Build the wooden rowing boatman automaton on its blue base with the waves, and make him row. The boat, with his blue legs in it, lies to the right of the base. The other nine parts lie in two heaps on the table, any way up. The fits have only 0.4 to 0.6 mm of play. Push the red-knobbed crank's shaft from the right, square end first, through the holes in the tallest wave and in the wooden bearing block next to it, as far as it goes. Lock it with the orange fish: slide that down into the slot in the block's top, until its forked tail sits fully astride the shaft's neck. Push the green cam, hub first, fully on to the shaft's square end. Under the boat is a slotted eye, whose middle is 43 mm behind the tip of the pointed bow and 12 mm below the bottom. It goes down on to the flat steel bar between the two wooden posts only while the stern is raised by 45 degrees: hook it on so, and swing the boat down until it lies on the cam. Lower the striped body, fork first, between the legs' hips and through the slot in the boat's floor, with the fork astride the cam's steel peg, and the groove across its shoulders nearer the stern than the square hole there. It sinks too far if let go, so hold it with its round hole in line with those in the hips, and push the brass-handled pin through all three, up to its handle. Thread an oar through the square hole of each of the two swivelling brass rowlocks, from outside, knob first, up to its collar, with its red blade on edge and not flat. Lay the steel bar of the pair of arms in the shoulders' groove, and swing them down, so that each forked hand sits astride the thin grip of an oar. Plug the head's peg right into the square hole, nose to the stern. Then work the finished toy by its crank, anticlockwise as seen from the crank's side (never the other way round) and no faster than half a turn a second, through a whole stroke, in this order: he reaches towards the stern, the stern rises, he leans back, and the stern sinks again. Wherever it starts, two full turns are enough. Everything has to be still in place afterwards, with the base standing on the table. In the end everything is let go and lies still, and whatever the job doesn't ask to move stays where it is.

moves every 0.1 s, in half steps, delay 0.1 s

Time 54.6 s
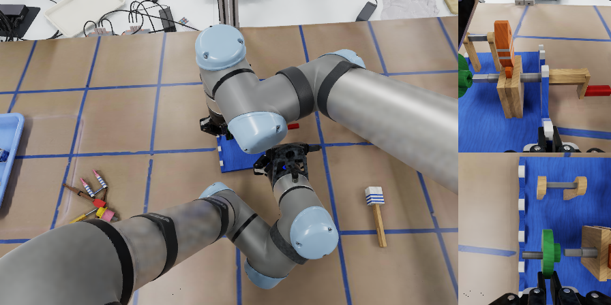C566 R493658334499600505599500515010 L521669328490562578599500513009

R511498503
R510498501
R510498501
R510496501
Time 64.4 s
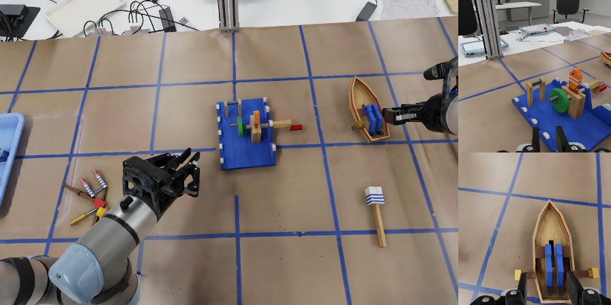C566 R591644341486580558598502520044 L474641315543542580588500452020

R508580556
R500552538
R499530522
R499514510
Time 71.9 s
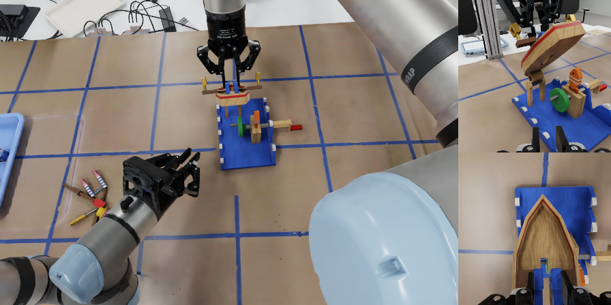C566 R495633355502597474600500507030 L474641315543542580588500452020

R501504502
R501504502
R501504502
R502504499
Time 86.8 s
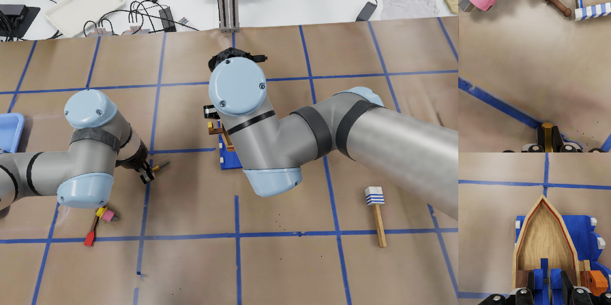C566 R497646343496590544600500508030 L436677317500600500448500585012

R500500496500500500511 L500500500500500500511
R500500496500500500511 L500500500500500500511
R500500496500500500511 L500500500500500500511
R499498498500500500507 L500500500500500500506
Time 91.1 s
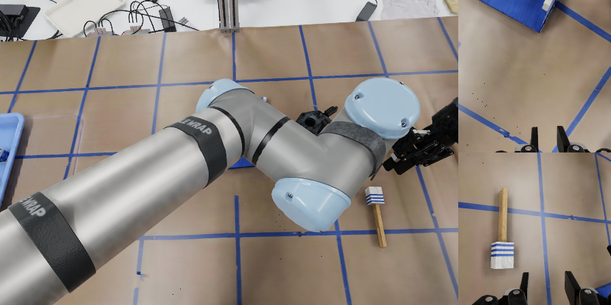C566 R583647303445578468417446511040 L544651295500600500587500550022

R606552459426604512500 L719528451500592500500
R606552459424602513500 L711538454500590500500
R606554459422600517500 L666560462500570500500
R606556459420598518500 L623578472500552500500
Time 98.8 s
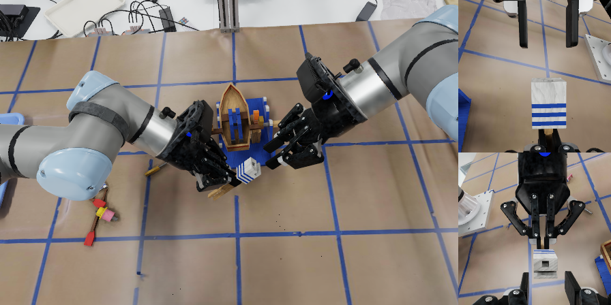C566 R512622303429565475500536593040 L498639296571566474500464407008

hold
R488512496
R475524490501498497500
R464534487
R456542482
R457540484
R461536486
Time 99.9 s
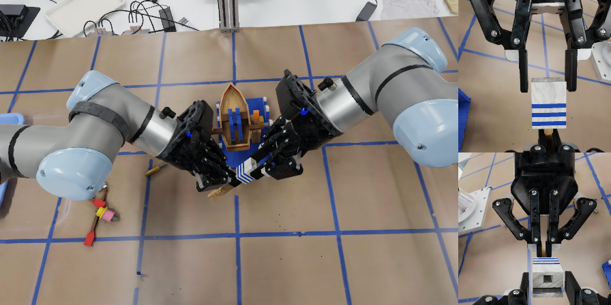C566 R505630300430566474499536593040 L498639296570566474500464407008

R493506497500500500460
R496504498500500500460
R497502499500500500460
hold
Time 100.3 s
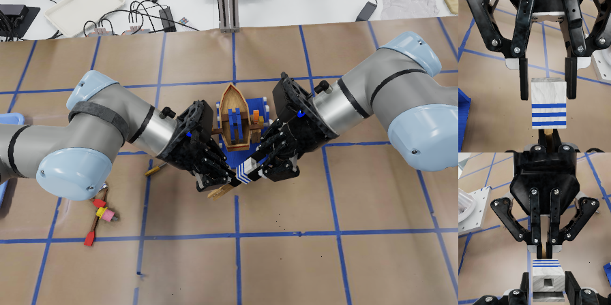C566 R504630300430566474499536593036 L498639296570566474500464407008

R499500498500500500469
R499500498500500500469
R499500498500500500469
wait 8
L502498499500498500514
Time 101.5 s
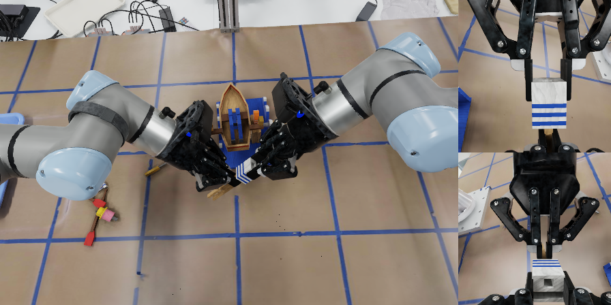C566 R504631300430566474500535593031 L498639296570566474500464407008

L502498499500498500511
L502498499500498500511
L502498499500500500511
hold
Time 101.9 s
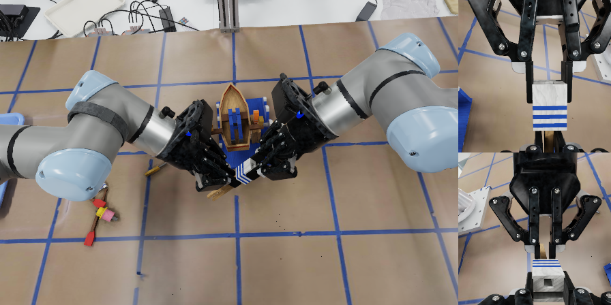C566 R504631299430566474499536593031 L498639297570566475500464407018

hold
hold
hold
hold
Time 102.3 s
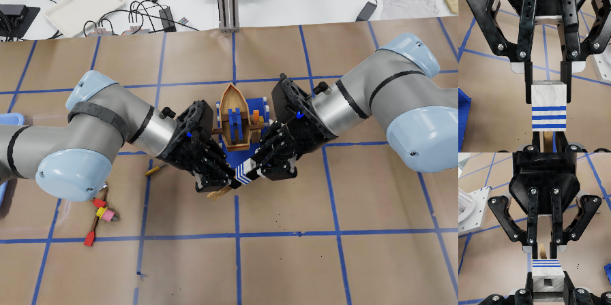C566 R504631299430566474499536593031 L498639296570566475500464407019

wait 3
L482484509
L462466514
R500492507515484502490 L420478523506490499500
R498484515530468503490 L383492527512482497500
R497476523548448506490 L352520529518470496509
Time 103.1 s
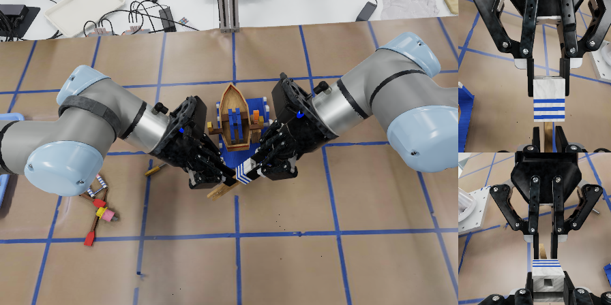C566 R504630300430567474498534594031 L494637298571567476501465406019

R494472529561432508490 L330546528524464497509
R495470534569420510490 L318562529527458498509
R494470536573412512490 L313572527528456499509
R492470537573408512490 L310576527529456501500
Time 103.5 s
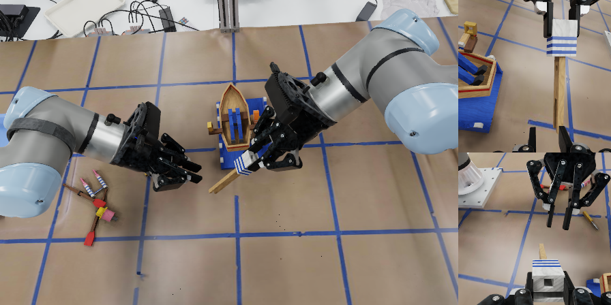C566 R503627303435571473473511596031 L475641302574567491513473405027

R492470537573406512490 L310578527530456503500
R491472538573404512490 L310578527531456505500
R491472538571402513490 L310578527530456507500
R492474540571400513490 L312578526529456508500
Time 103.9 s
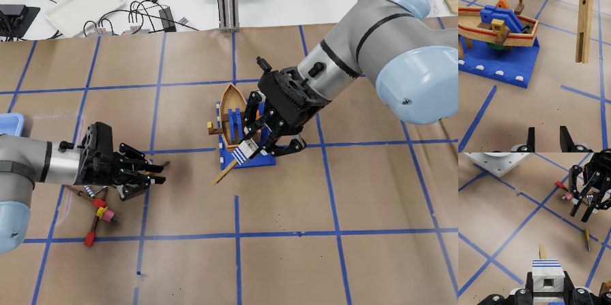C566 R503623307441576472443484580031 L454650305573567510529483406029

R492474540569398514490 L316578525527456509500
R493474539567396513490 L369580528521464508500
R493474539565396514490 L421580532516474507500
R492476537562394514490 L462560526509484504500
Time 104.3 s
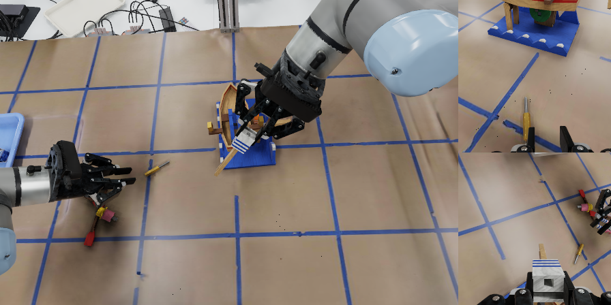C566 R502619313449582473416460536031 L431660309566567533547497412029

R491476538559394513490 L487540517505490501500
R491478538557392512490 L496522509503494501500
R492478540557392512490 L500510504
R492480540554390512490 L501506502
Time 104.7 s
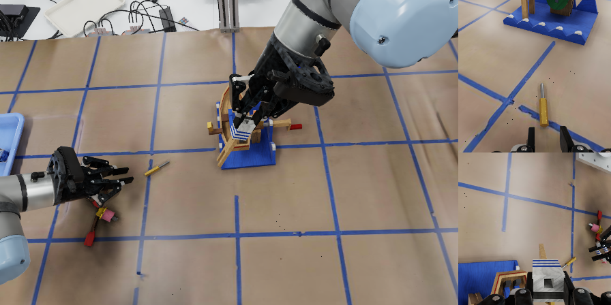C566 R501616317456586473414452486031 L427666312563567538552500414029

R492480540552388513490
R492482540549388512490
R492482540548386510490
R492484540547386511490
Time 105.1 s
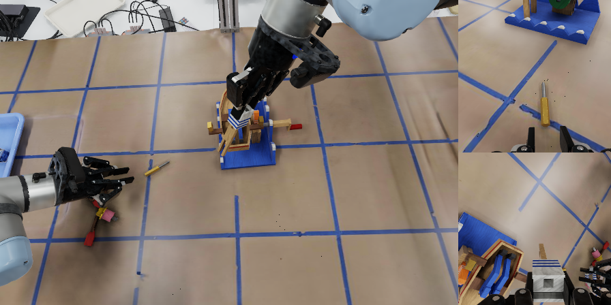C566 R501613322463589475430455444031 L427667312563567539552500415029

R492484540544386511490
R492484540541384510490
R492484540540384508490
R492486540537382508490
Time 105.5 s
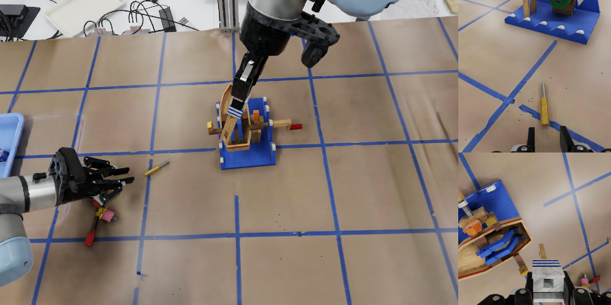C566 R500611327470593477467467411031 L428667312563567539553500415029

R492486540536382506490
R492488540534382505490
R492488540534382505490
R492490540531380505490
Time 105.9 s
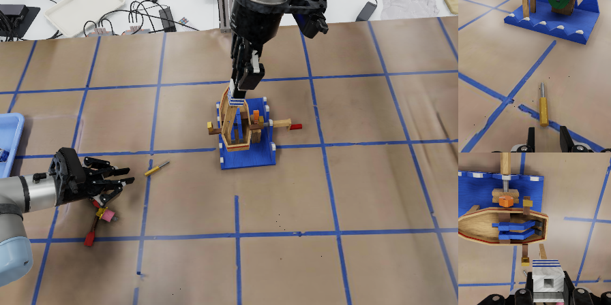C566 R499608333479596480521485403031 L428667312563567539552500415029

R492490540528380504490
R492492540526380501490
R492492540523378500490
R492492540522378498490
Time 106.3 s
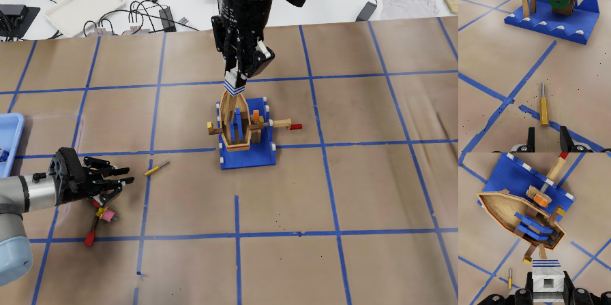C566 R498607337485598483560496420031 L428667312563567539552500415029

R492494540520378497490
R492496540517378497490
R492500540517378497490
R494522532512398497490
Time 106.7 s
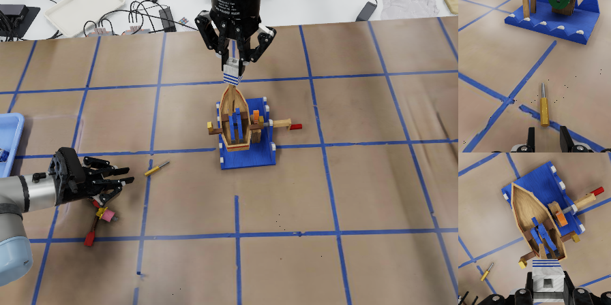C566 R497605342493599488592501460031 L428667312563567539552500415029

R494542525510418497490
R496542516505446497490
R496536509503466498490
R498526504501482497490
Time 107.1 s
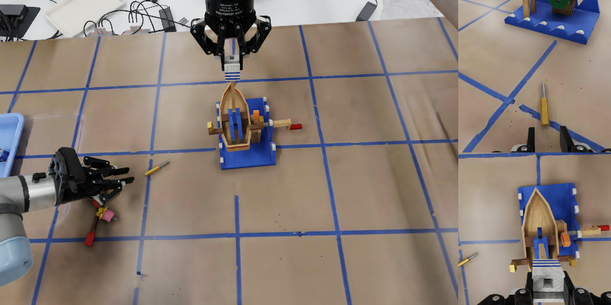C566 R497607346499600492600501500031 L428667312563567539552500415029

R497516502501492497490
R497512499
R497508499
R497508499
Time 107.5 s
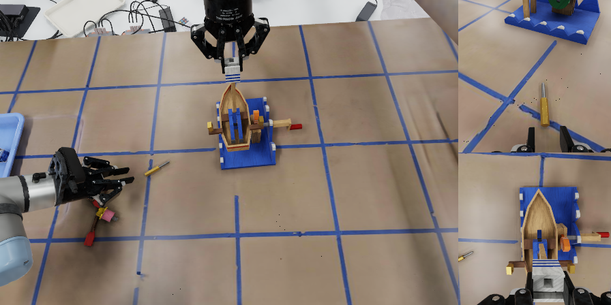C566 R497610346500600492600500507031 L428667312563567539552500415029

R499504498
hold
hold
hold
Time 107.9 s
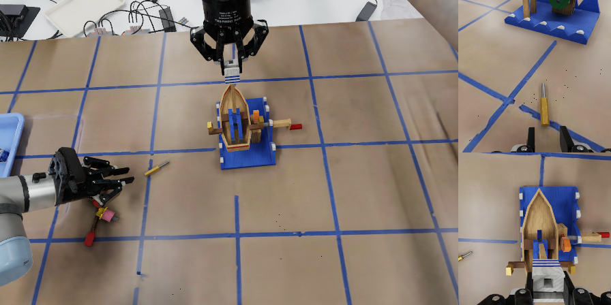C566 R496611346501600492600500507031 L428667312563567539552500415029

hold
L513514506502500496500
L527530514504500495500
L539540521504500495500
L545546524504500495500
L543544525
L540540523
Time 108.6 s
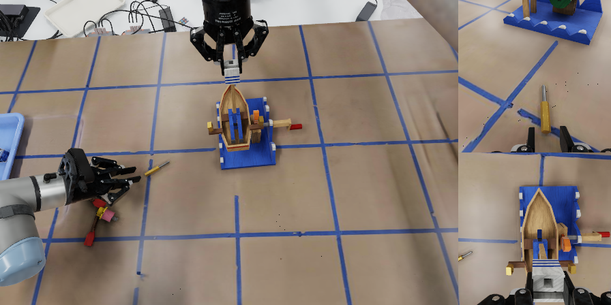C566 R496611346501600492600500507031 L431671314564565540553500415029

L531532521
L527524517
L519516512
L511510507
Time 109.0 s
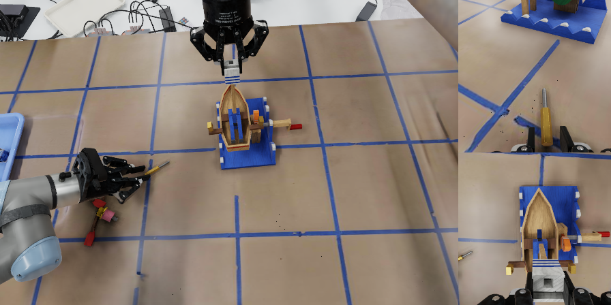C566 R496611346501600492600500507031 L435675316565565540553500415029

L507504503500502500471
L504502502500500500471
L501500502500500500471
hold
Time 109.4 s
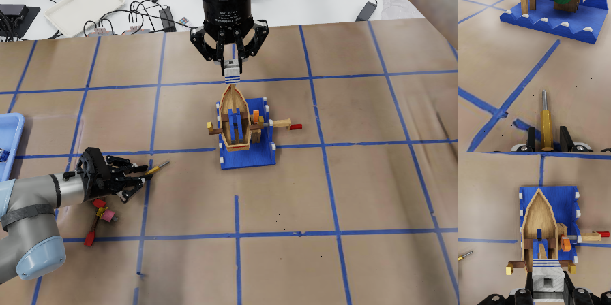C566 R496610346501600492600500507031 L436676317565565540553500415022

L501500502500500500484
L500500500500500500488
L500500500500500500488
L500500500500500500488
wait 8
L500472500
L501442502
L527408526488514496490
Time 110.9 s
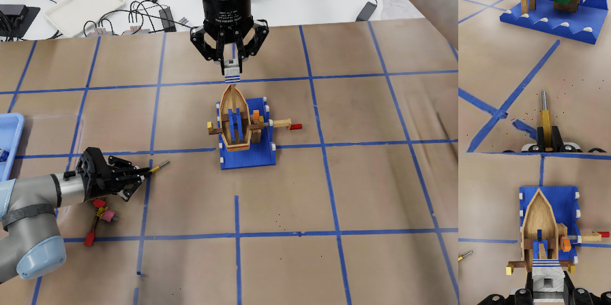C566 R496610346501600492600500507031 L437676317565565540553500415011

L555382551478528490490
L583368576464544487490
L606358593456554485490
L617356600452558482490
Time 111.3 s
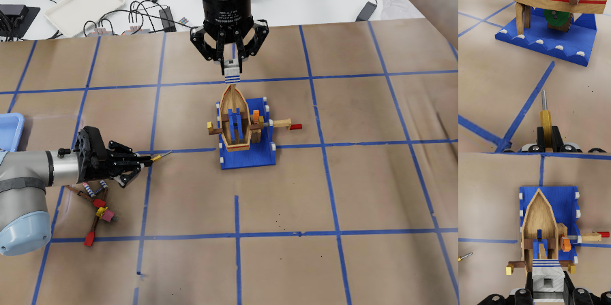C566 R496610346501600492600500507031 L441664322570565528544491411011

L622354604449562482490
L614368595453556484490
L603384585456552485490
L576414559468538489490
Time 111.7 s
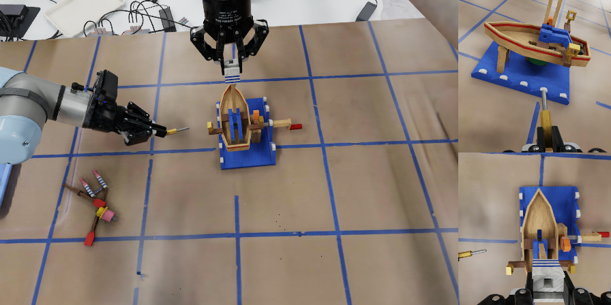C566 R496610346501600492600500507031 L455648335578563498521471407011

L550444535480524494490
L528468518488514496490
L514486508495506499490
L507494503
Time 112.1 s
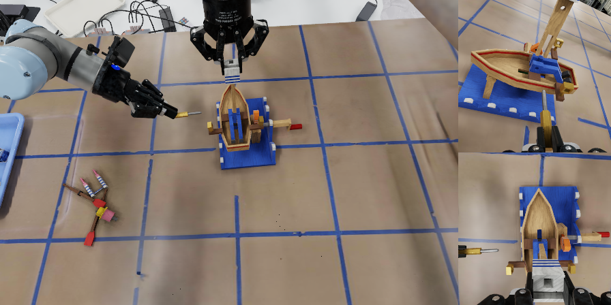C566 R496610346501600492600500507031 L462640340579559481508460409011

hold
hold
hold
hold
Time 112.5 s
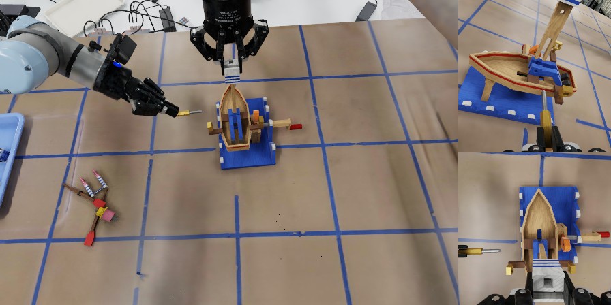C566 R496610346501600492600500507031 L462639341579558480507460409011

hold
R498502501
R497504502
R495504503499498498490
R494504501
R494504501
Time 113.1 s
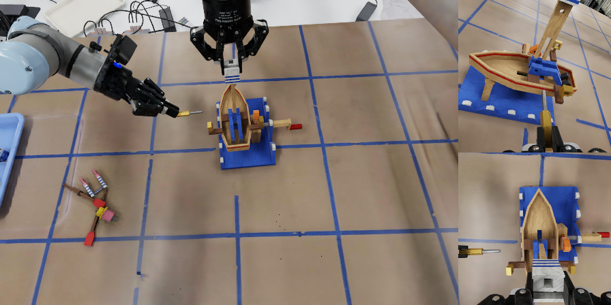C566 R496611346501600492600500507031 L462639341579558480507460409011

R496504500
R497504499
R499506498
R499506498
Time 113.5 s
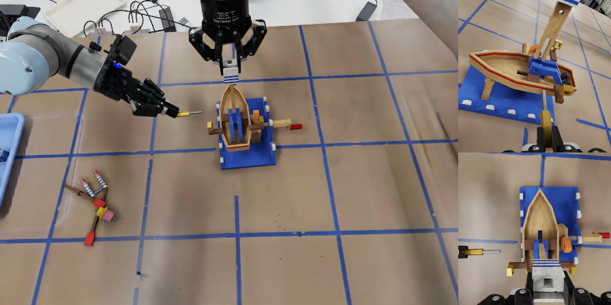C566 R496611346502600492600499508031 L462640341579558480507460409011

R499506498
R499508498
R500508500
R500508500
R500508500
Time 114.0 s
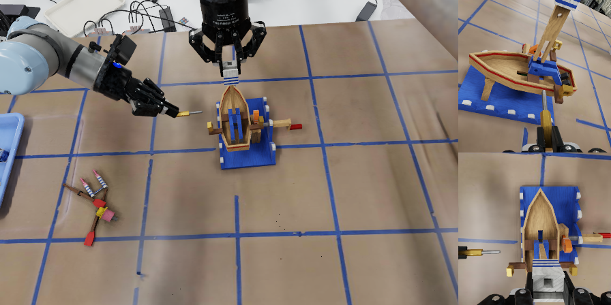C566 R496612346502600492600499508031 L462639341579558480507460409011

R500508500
R500508500
R500508500
R500508500
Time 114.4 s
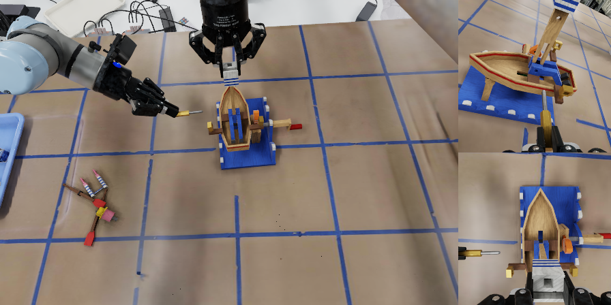C566 R496613346502600492600499508031 L462639341579558480507460409011

R500508500
R499506498
R501506497
R501506497
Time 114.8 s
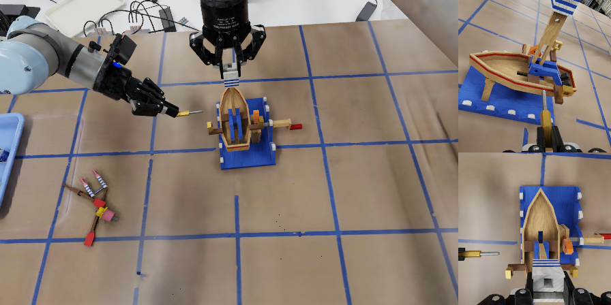C566 R496614346502600492600499508031 L462639341579558480507460409011

hold
hold
hold
hold
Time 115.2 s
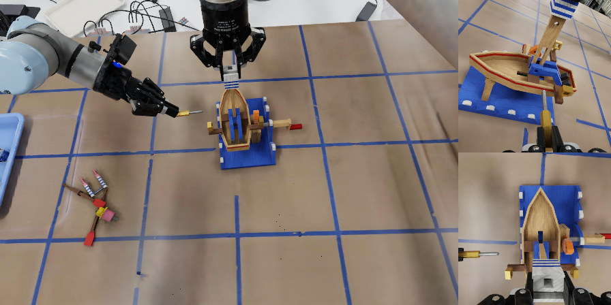C566 R496615346502600492600499508031 L462639341579558480507460409011

R500496500
R500496500
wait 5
R499502503
R499504505497500499490
R499504505
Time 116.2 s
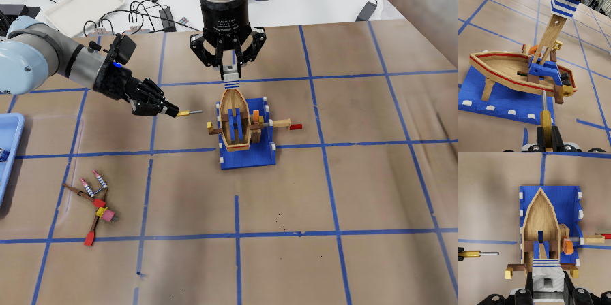C566 R496614346502600492600499508031 L462639341579558480507460409011

R499506505
R499514503
R500520500
R502528499
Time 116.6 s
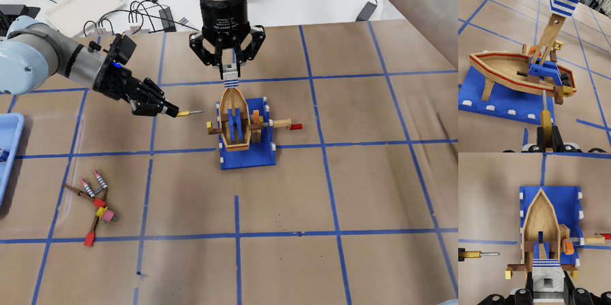C566 R496614347502600491600499508031 L462639341579558480507460409011

R502534499
R502530499
R502530499
R501530497
